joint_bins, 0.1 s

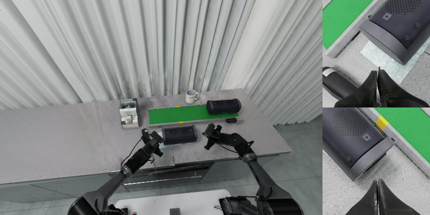R joints -5 75 -54 42 40 -78, 344 -225 123, 60 38 -70, 71 -65 26, 0. L joints -43 82 -57 24 23 -8, 334 73 107, 66 -31 -68, -66 -67 -34, 0. Camera -41 48 827, 67 -3 -74, -8 -100 -3

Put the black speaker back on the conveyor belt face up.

128 128 128 128 128 128 0 127 128 127 131 129 125 0
